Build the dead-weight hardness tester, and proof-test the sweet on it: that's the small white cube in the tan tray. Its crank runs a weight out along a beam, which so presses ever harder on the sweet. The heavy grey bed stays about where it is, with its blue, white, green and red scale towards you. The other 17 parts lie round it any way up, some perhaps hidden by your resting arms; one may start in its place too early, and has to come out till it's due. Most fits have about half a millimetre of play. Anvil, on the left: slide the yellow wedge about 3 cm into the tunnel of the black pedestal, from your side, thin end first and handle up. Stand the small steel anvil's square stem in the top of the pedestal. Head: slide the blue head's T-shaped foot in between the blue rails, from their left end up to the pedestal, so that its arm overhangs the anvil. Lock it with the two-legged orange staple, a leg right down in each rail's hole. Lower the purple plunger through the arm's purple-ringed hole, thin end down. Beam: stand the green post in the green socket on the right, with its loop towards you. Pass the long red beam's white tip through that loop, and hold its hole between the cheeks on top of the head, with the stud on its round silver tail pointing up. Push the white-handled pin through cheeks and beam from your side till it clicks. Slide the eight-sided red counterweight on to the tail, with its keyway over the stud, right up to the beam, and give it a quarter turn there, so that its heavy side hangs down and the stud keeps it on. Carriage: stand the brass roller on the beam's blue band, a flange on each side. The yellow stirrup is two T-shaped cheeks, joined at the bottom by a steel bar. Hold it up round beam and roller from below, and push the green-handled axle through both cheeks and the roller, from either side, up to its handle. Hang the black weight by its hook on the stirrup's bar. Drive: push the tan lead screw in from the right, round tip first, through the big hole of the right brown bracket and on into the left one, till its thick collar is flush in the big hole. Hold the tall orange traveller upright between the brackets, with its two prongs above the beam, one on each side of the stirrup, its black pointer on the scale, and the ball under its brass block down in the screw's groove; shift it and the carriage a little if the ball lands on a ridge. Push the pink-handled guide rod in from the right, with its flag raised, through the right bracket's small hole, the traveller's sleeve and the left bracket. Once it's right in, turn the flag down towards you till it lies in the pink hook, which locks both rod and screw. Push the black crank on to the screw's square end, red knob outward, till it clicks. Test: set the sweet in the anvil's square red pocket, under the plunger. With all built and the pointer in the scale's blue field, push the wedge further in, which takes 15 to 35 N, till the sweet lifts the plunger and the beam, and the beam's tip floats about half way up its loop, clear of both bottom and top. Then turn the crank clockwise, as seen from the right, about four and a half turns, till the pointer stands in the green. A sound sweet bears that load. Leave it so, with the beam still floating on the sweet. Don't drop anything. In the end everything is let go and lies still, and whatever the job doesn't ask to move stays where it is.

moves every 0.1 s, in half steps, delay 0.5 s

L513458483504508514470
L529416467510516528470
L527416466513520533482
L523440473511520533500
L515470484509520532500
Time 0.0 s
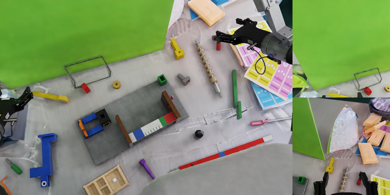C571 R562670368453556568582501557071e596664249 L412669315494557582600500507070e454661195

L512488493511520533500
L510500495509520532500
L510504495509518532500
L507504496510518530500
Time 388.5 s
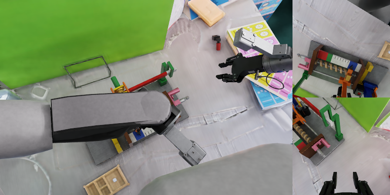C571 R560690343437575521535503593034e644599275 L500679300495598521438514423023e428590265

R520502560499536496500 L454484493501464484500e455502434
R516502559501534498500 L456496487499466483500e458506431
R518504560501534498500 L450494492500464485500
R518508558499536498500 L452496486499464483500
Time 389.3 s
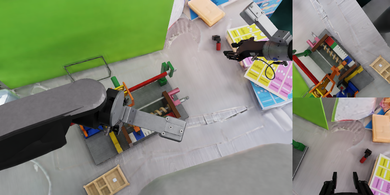C571 R570692364457578546575502566034e642603278 L484667296509598520481521404023e410588241

R493536523498516499500 L476496495500482494500
R500552534499522498500 L473496492501478490500
R491558529498522499500 L469498493501476490500
R492560527498522499500 L469498493499476489500
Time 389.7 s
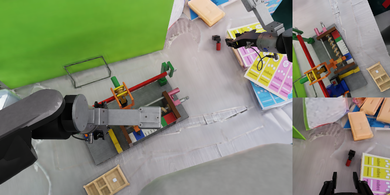C571 R574697377473579555590501543034e638611282 L475667293516596522508521403023e404592226

R493566529498522499500 L469496493499476489500
R491568529498524499500 L466496494501476490500
R494542515498514499500 L461498491500472487500
R491514502 L455498489498468485500
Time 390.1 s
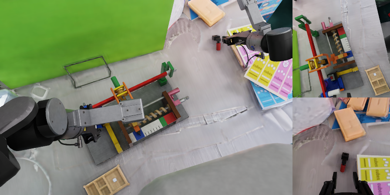C571 R574706383482580558596500529034e632620286 L470666291518595524523520405023e403593216

L451498490500464485500
L448500491500464485500
L450502487498464485500
L447502488498464485500
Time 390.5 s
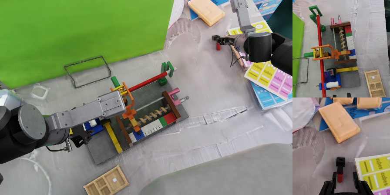C571 R573718388491580559599500515034e624629290 L463666289522594527542516410023e403594205

L447502488500464485500
L447504488500464485500
L450506485498464485500
L450506485498464485500
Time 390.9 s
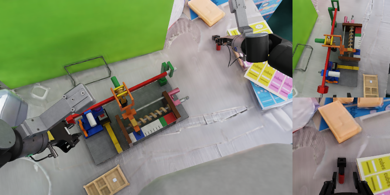C571 R574717388491580559599500515034e623630290 L454666287526591532564508424023e405594192

L448504487498464485500
L448504487498464485500
L448504487498464485500
L448504487498466485500
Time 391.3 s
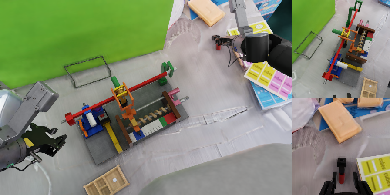C571 R573718388491580559599500515034e623630290 L445667284527588539582499443023e409593181

L447504488500466485500e518484474
L447504488500464485500e518484476
L466506488498478493500
L473512492499488496500
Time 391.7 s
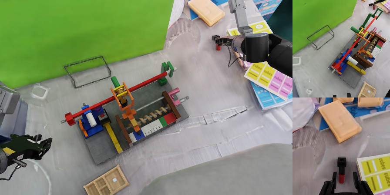C571 R573718388491580559599500515034e623630290 L435667281527585544593488466023e413591173

L477518493500490494500
L474520490497488495500
L479516492499490496500
L483512495501492498500
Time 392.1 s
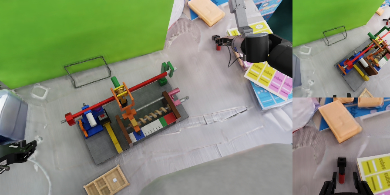C571 R573718388491580559599500515034e623630290 L427668279525583550597479487023e415590169

L485510495499494498500
L487508496499494498500
L488510497
L488510497501496498500
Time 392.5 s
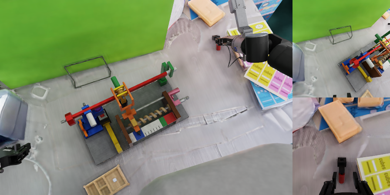C571 R573718388491580559599500515034e623630290 L423671278525582551597475493023e416589168

L488508497499494498500
L492506498
L496504499
hold
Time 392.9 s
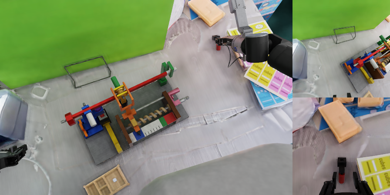C571 R573718388491580559599500515034e623630290 L420673277524582552596473497023e416589168

hold
hold
R494520513
R489534524500502500500
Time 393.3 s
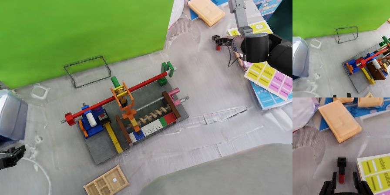C571 R573718388491580559599500515034e622630291 L419674277524582552596472499023e416589168

R487536523
R492526521
R497522518
R498516514
R497512510
R499510510
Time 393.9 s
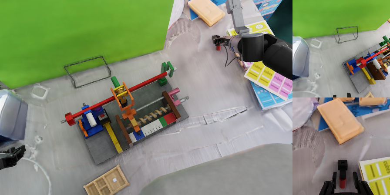C571 R572723391492580559599500515034e618633292 L419674277524582552596472499023e416589168

R499510510
R499510510
R500510508
R502508509
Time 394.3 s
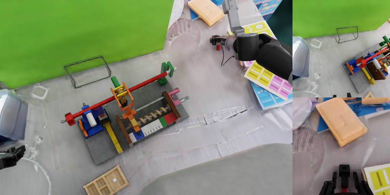C571 R571727394492580559599500515034e613635294 L419674277524582552596472499023e416589168

R500504506501502502467
R501500504501502502467
R502502501500500500478
R502502499500500500478
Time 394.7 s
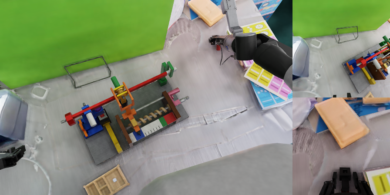C571 R571729396492580559599500515034e611636295 L419674277524582552596472499023e416589168

R501502498500500500478
hold
hold
hold
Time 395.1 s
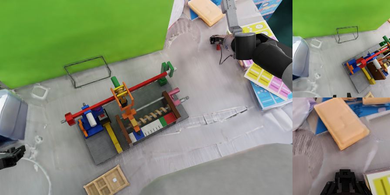C571 R571729396491580559599500514024e611636295 L419674277524582552596472499023e416589168

hold
R501478498
R501454498
R504432495504494495490
R506422485507490490490
R509412469513484485490
R511406457516478480490
R510414447516476475490
R504426443516476475490
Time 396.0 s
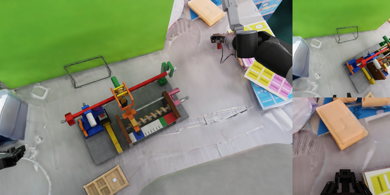C571 R571722395492580559599498516024e616633294 L419674277524582552596472500023e416589168

R500448437515474477490
R498464435516476475490
R496482430514476475490
R488494428513476477490
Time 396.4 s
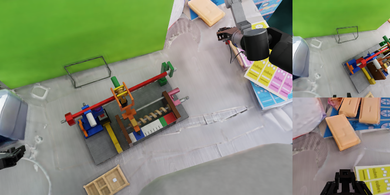C571 R572703388494574567594482528024e627624289 L419674277524582552596472500023e416589168

R491500426513476477490
R489502426513476477490
R488500428516476475490
R486502427514476475490
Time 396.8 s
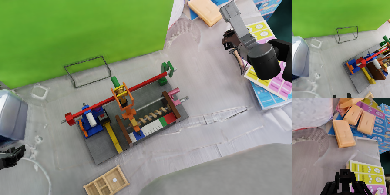C571 R571694375494566575583462540024e635617284 L419674277524582552596472500023e416589168

R484506428511478476490
R482506434513478477490
R477506437513476477490
R473510438513476477490
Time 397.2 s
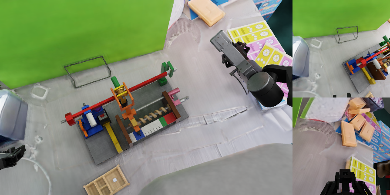C571 R568693362492557581567442547024e638614281 L419674277524582552596472500023e416589168

R467510442513476477490
R464512446513476477490
R463510449513476477490
R463512447513478477490
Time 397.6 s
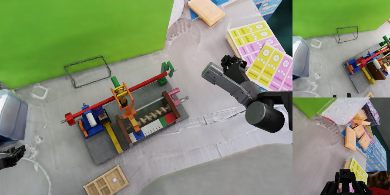C571 R565693349487550586546427550024e639615279 L419674277524582552596472500023e416589168

R464526458515478477490
R464542466514476475490
R472560483513478477490
R475566499511482483490
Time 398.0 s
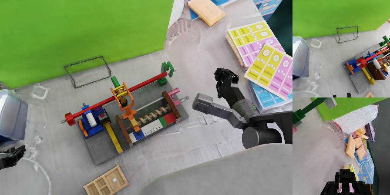C571 R558694338480543588523415546024e637620279 L419674277524582552596472500023e416589168

R482560505509486484490
R481548507508488488490
R483540508507490490490
R486532504507494492490
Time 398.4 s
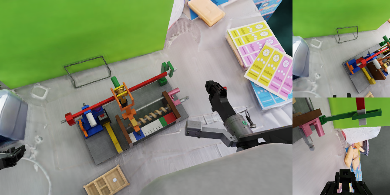C571 R550701331472537589501408538024e632627280 L419674277524582552596472500023e416589168

R489526503506494493490
R489520503504494495490
R495514503
R491504502
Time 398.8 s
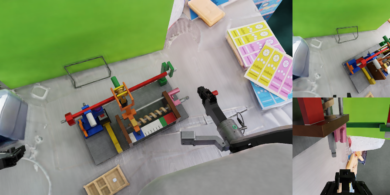C571 R547712332467534588489406533024e627633282 L419674277524582552596472500023e416589168

R488502499
R487502496
R488502497
R490502497
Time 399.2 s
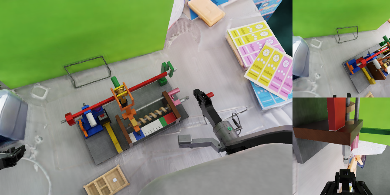C571 R545716332465534588485406530024e624637282 L419674277524582552596472500023e416589168

R492502498
hold
hold
hold
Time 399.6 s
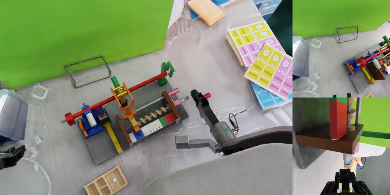C571 R542716331465534587485406530024e623638282 L419674277524582552596472500023e416589168

hold
hold
hold
hold
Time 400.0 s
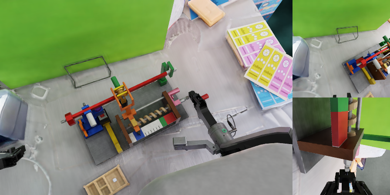C571 R541717331465533588484406530024e622639282 L419674277524582552596472500023e416589168

R496496499504498501490
R492492500506496502490
R492496498
R497500497
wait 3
R495500496
R493500494
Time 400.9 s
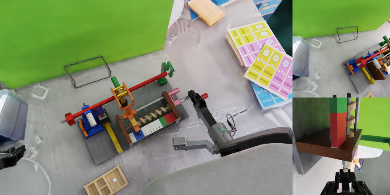C571 R541716331464531588485405527024e621639282 L419674277524582552596472500023e416589168

R493500494
R493500496
R493500496
R493500496
R493500496
R491500495
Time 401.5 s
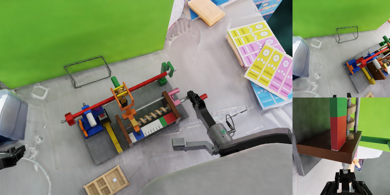C571 R540716330463531588485405527024e621640282 L419674277524582552596472500023e416589168

R491500495
R491500495
R491500495
R491500495
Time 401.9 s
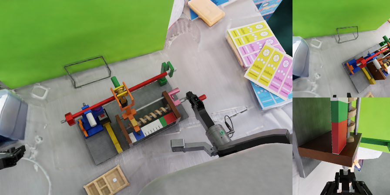C571 R539716329464531588484405527024e620640282 L419674277524582552596472500023e416589168

R491500495
R491500495
R491500495
R491500495
R491500495
R491498495
R491498495
R491498495
R493498496
R493498496
R493498496
R493498496
R493500496
R493500496
R494498498501498502490
R496500499
R496500501
R495498503
R494500500
R492500500
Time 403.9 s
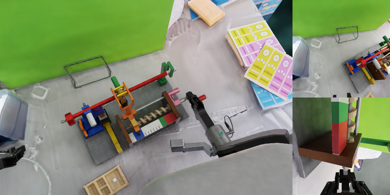C571 R539716329464530588484405526024e620641282 L419674277524582552596472500023e416589168

R490500497
R488500497
R488500497
R490500497
R490500497
R490500497
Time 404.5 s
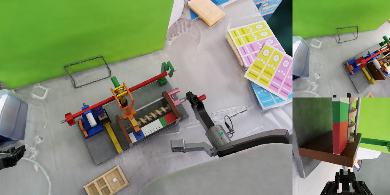C571 R539716329463529588484405525024e620641282 L419674277524582552596472500023e416589168

R490500497
R490500497
R490500497
R490500497
R489500495
R490498493
R489498495
R489498495
R489498495
R489498495
R489498495
R489498495
R489498495
R489498495
R491498495
R492498498
R492500500
R493500502
R493500502
R495500503
R496502501
R496504501
R496504499
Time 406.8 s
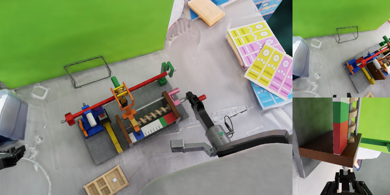C571 R539716329464529588484405525024e620641281 L419674277524582552596472500023e416589168

R497502497
R497502495
R497500495
R497498495
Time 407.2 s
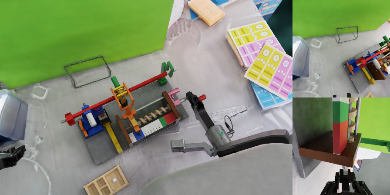C571 R539716329463529588484404525024e620641281 L419674277524582552596472500023e416589168

R497496497
R496496499
R496496501
R495498503
R497498503
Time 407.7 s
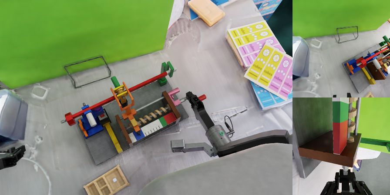C571 R539716329463529588484404525024e620641281 L419674277524582552596472500023e416589168

R497500503
R496502505
R495500503
R496500501
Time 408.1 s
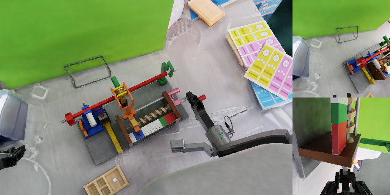C571 R538715329463530588485405526024e620641281 L419674277524582552596472500023e416589168

R494500498
R493500496
R493500496
R494500498
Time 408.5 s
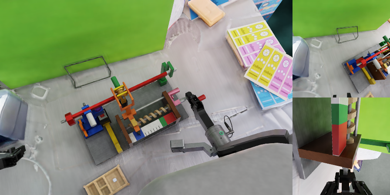C571 R538716329463530588484405526024e620641281 L419674277524582552596472500023e416589168

hold
hold
hold
hold
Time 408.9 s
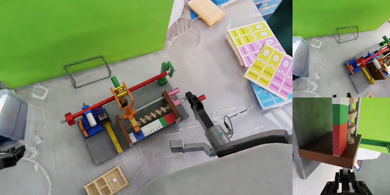C571 R538716329463529588484405525024e620641281 L419674277524582552596472500023e416589168

R496500499
R495498496
R493498496
R491498495
R493498496
R495498496
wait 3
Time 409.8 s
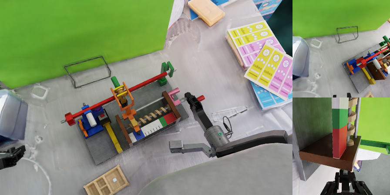C571 R537716329463530588484405526024e620641281 L419674277524582552596472500023e416589168

R500498500510500507490
R500498500522500511490
R497500497519500508490
R491500495511500505490
R489500495506500502490
R491500495e501514475
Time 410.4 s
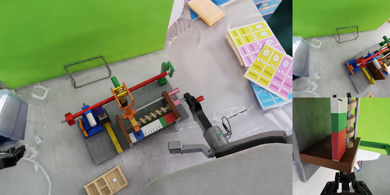C571 R537715328462527589487404524024e619643280 L419674277524582552596472500023e416589168

R496500499e504508478
hold
hold
hold
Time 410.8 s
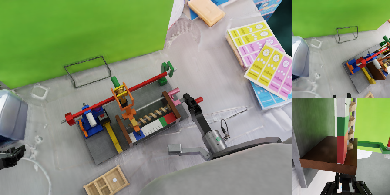C571 R535715327462517591491401514024e617647277 L419674277524582552596472500023e416589168

hold
hold
hold
hold
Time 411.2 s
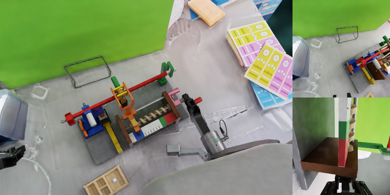C571 R535715328462517591490401514024e617648275 L419674277524582552596472500023e416589168

R500500500
R502500501502500499490
R502500501502500499514
R502500501500500500511
R501500502500500500509
R503502503
R505502504
R505502504
R505502504
R505502504
